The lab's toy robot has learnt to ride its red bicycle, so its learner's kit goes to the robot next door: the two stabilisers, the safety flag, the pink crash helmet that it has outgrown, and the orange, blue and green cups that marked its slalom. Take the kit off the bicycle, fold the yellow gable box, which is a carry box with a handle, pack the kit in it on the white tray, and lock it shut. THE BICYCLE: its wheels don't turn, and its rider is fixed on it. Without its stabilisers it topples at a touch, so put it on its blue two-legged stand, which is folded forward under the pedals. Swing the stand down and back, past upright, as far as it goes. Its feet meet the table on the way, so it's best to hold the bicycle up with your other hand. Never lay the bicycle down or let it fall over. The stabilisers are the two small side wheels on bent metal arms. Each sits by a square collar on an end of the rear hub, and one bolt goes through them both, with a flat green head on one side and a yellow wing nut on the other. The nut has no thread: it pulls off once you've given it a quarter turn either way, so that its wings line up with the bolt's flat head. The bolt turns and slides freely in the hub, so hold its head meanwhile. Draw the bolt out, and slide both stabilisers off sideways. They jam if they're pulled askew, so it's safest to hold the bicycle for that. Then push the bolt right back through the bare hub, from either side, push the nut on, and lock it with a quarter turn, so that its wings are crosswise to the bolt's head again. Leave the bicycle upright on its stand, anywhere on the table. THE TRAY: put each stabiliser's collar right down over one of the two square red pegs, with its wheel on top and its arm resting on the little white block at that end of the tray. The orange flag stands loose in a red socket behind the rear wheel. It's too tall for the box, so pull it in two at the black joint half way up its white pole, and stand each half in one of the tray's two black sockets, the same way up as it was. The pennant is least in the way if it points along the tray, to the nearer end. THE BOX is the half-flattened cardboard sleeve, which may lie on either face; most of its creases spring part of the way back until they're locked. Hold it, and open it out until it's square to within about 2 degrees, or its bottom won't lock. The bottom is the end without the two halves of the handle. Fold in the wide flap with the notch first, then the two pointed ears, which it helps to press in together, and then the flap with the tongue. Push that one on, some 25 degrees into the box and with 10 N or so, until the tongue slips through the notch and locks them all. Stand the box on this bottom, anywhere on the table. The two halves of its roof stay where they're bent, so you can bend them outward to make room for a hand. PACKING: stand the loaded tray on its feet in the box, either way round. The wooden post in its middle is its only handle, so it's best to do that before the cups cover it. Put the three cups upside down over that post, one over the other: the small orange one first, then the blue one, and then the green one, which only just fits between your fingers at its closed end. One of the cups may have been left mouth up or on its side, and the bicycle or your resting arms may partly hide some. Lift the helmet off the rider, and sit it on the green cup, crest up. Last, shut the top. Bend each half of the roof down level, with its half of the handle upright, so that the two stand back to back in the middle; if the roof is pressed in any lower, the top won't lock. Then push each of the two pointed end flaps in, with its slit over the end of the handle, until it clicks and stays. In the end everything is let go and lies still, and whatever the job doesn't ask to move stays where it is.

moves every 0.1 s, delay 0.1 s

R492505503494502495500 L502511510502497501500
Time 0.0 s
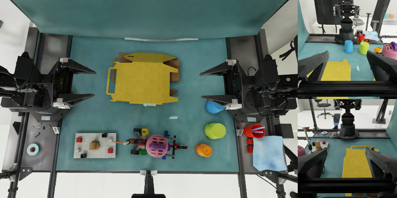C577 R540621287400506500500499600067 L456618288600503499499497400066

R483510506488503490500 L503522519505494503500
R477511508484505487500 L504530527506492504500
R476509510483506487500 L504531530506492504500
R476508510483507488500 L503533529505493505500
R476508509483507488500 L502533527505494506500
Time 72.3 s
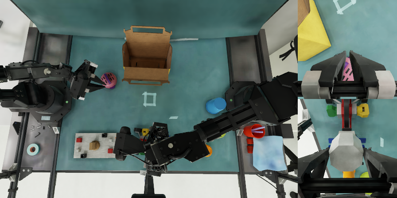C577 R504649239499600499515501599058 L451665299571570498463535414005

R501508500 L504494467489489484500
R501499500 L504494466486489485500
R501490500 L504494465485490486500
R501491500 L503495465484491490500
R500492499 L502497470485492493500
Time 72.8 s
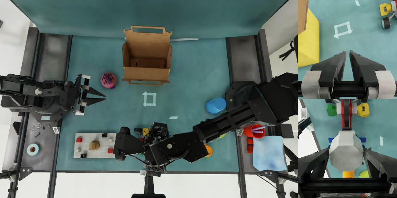C577 R505649239503600501515499599058 L454659283587549497484521404005

R497493498 L501499476487493496500
R497493498 L501502481491494498500
R497493498 L501503485494495499500
R498494498 L501502487495496499500
R498495500 L502500489496497499500
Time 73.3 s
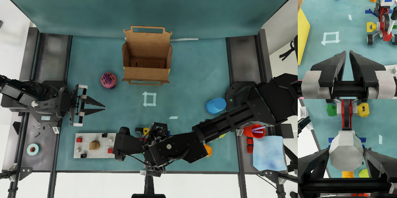C577 R505648239502600501515499599058 L454657275590543497494506400005

R499497500 L503500490497497499500
R500498500 L503500490498498499500
L503500490498498499500
L503499490498498499500
L502500492
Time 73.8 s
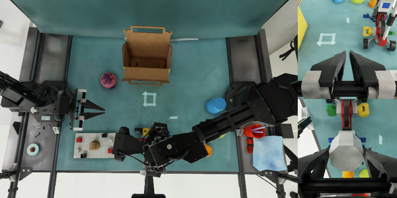C577 R504648239502600500515499599058 L454656272591541498498500400005

L502501495
L501502497
L501502498
L501502498
L501503497
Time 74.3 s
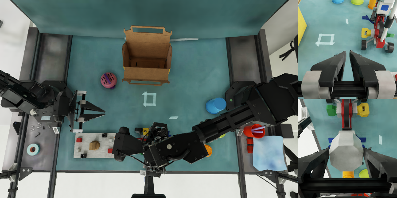C577 R504648239502600501516499599058 L455656270591541499499499400005

L501501498
hold
hold
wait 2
R500498505500492500490 L505504500500499501500
R501498510500484500490 L511506500501499501500
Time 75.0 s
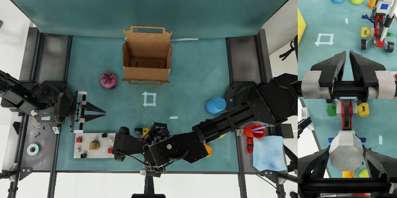C577 R504648239502600500514499599058 L455656270591541498498500400005

R501496515500479500490 L515508500502498501500
R501495519500479500490 L516508503503498501500
R500494521500479500490 L516507503504498500500
R501493521500479501490 L516507504504498500500
R502494520500478501490 L516508504502498500500
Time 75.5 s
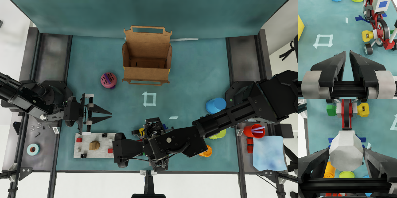C577 R505647244502600501478500597058 L462660269590543501499504400005

R502494519500478500490 L516507504
R501494519500479500490 L516507504501498500500
R501494519500479500490 L516507504
R502494520500479500490 L516507504
R503494519499478500490 L516506505501498499500
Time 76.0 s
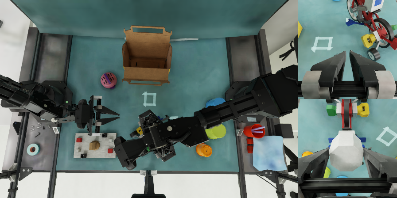C577 R505646251502600501445500583058 L468664268590543502500505400005

R503495518499478500490 L516506505
R502495518500479500490 L516506504
R502496515500479500490 L516506504499499499500
R502496511500479500490 L516506505
R502497509500478500490 L516506505
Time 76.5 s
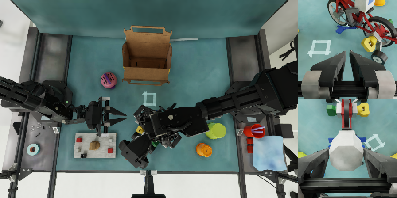C577 R505644256501600501421500562058 L475668268590543502500506400005

R502498507500478500490 L516505505499499498500
R502498505499478500490 L516505505498500498496
R502498505499479500490 L516505505497500498500
R502498505499487499490 L510502505
R502499504500488499490 L509500505
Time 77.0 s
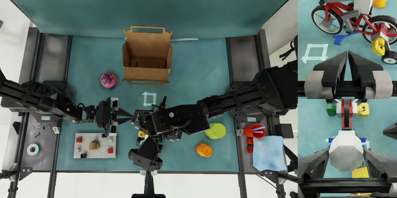C577 R505644257501600501405501532058 L481671268590543500498503400000

R502499504500488500490 L509501504499499499500
R501499503500487500490 L510501505498499499500
R502499503499492499490 L507499506
R502499503499493499490 L506499506
R502498503499491500490 L506500505
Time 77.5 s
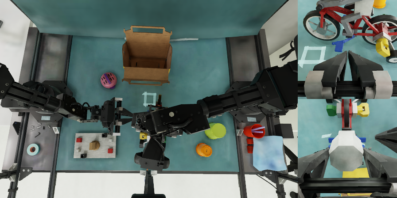C577 R505644257501600501401501514058 L485673268591542498497502400000

R501499503500489500490 L507501505498499499500
R502498503500490500490 L508499505498499498500
R502498503500493500490 L506498506498498498500
R502498503499497499490 L503497506
R502499503 L501495505
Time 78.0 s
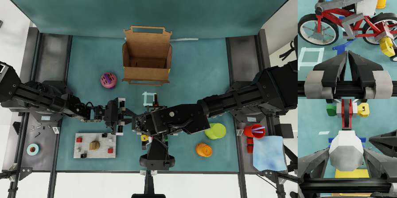C577 R505644258501600501400501502058 L487675268591542497497500400000

R502499502 L501495505
R502500502 L501495505
R502499502 L501495505
R501499503 L501495505
R501499503 L500496504
L500496501
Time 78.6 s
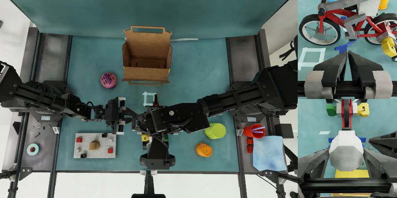C577 R505644258502600501400502502058 L488675269591542498498500400000

L499497500
hold
hold
hold
hold
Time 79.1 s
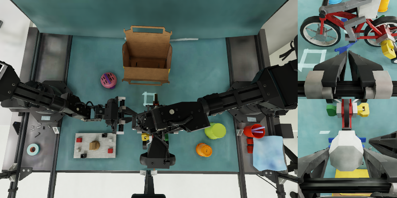C577 R505643258502600501400502502058 L488673269591541499499499400000

L499502500
hold
L510505504
L520508508
L520509509
L515510507
L509516503
L506522500
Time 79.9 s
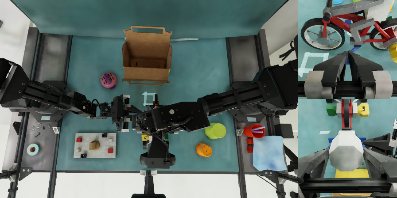C577 R505643258502600501400502502058 L493676271591541498499499400000

L505526496
L504528492
L503522484
L502516478
L502510473
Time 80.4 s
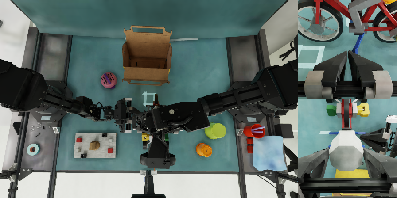C577 R505644258502600500400502502058 L494686268591541500500499400000

L502508471
L502505479
L501504487
R499500503 L488499499
R499500503 L476493507
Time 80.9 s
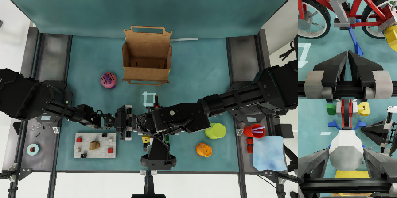C577 R506644257502600500400502501058 L493688263591541500500499400000

R499500503 L471490509
L478489507498501499500
R500500497 L486492504496501499500
R501506497 L492495501496501500500
R500513499 L496498501
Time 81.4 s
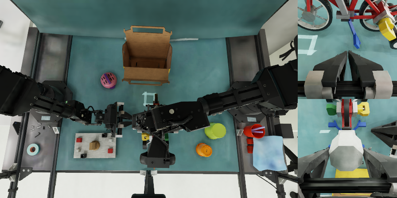C577 R505644259502600501400502502058 L485685265591541497498496400000

R500518500 L499497498491502501526
R501519500 L500497494484503502526
R501512500 L501496493480503503519
R501506500 L500496491479503503500
R500504501 L500496490479504504500
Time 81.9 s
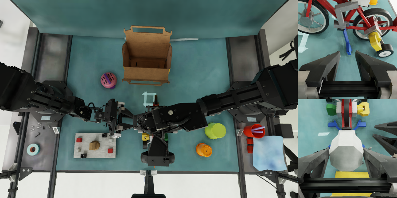C577 R506649259501600501400501502058 L484683262590541484496471404026

R500504500 L500496489480505505500
R500504501 L500496490481505507500
R500504501 L501494489481505508500
R500504501 L503492488481505508500
R499504501 L504492487482506508500
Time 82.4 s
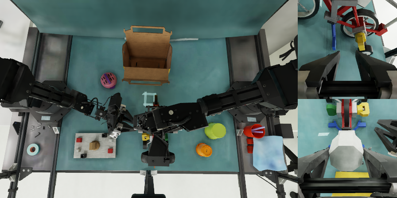C577 R506649259501600500400501502058 L483682257584543466496443418026

R500504501 L505493489486505507500
R500504501 L505493491490504506500
R499504501 L507496494495503503500
R500504501 L509498496
R500504501 L510500496
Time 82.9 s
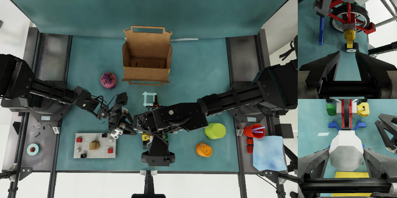C577 R506649259501600500400501501058 L484680253577543453498428431026

R499503500 L510503497500500500500
R499503500 L509505496
R499503500 L507504497
R499503500 L504503498
R500502500 L502503498
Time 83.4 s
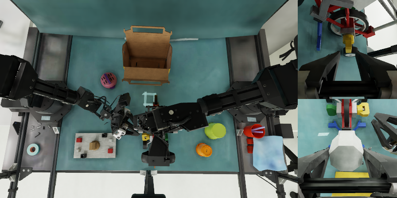C577 R506649259501600500400501501058 L487680252577543453498428431026

R500502500 L503502497
R500502500 L503502497
R500502500 L503502497
R500502500 L502502499
R500502500 L501502499
R500502500
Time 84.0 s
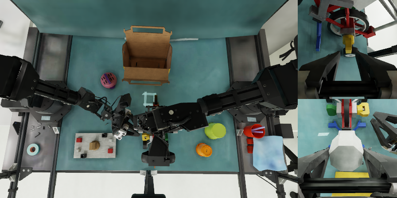C577 R506649259501600500400501501058 L487681252577543453498428431026

R500502500
R500502500
R500502500
R500501500500500500514
R500500500500500500509
R500500500500500500508
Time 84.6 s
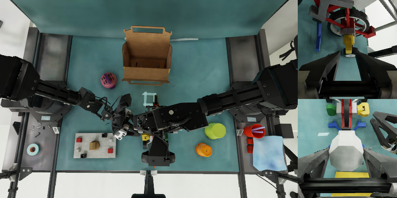C577 R505649259501600500400501501064 L487681252577543453498428431026

hold
R502489498
R502477498
R501468497
R501466497
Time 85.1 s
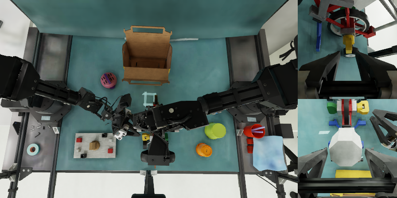C577 R506644260502600501400502502065 L487681252577543453498428431026

R501476496499500501500
R501485496
R506492493494503504500
R510493490491505506500
R516494483485507509500
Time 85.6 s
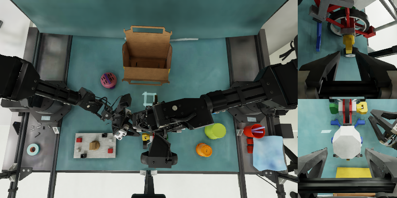C577 R507640258499600496400500504065 L487681252577543453498428431026

R520495477482507511500
R521500469480506512500
R520504464479506512500
R518510461480505513489
R517514459481504513489
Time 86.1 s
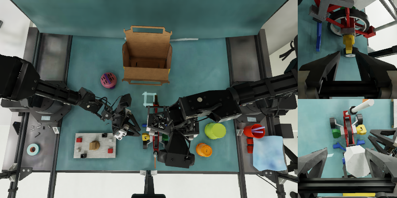C577 R514643247481594470402485516062 L487681252577543453498428431026

R513511467486502510492
R510516472488503511500
R509522474488505512500
R507519478491505511500
R506521480492507512500
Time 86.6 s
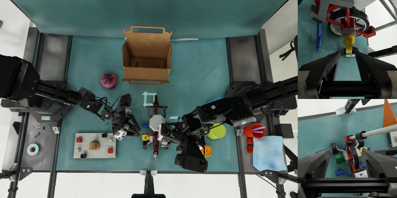C577 R517652237465584457407474524054 L487681252577543453498428431026

R504525483492509515500
R502524484493511517500
R500519485494513517500
R499511485495514515500
R498507486495515514500
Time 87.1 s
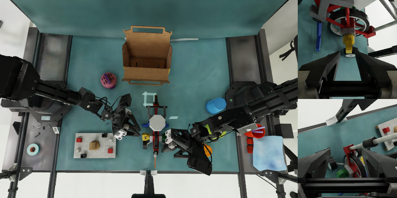C577 R516661231438567458422454542054 L487681252577543453498428431026

R497506486496517511500
R496506487497519508500
R497507491497520504500
R498508493497517502500
R498507496498516501500
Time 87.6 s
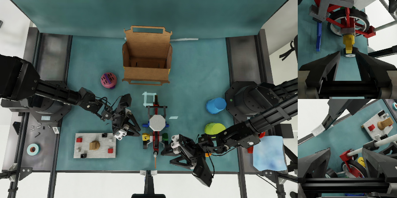C577 R515664227422556474441446561054 L487681252577543453498428431026

R497507497499516501500
R498510501500519501500
R500514503502520500500
R502516507503522499500
R503516509504522499500
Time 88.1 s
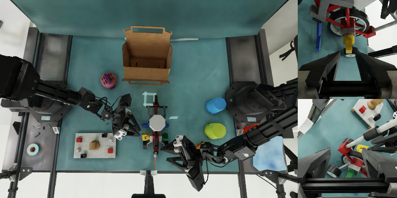C577 R514670231418557501462444574054 L487681252577543453498428431026

R507517512505522499500
R509518514506521499500
R507511507504513500500
R506509507504511500500
R506509506504511500500
